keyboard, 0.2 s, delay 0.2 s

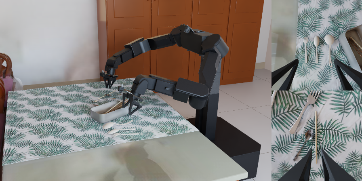R -194 724 2063, -16 96 -22, -83 -1 56, 25. L -45 655 1501, -46 87 -17, -36 -1 93, 98. Camera 782, 0 34 94, 100 0 0

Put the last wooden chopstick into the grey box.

R> d1 f22 s3 x1 L> z2
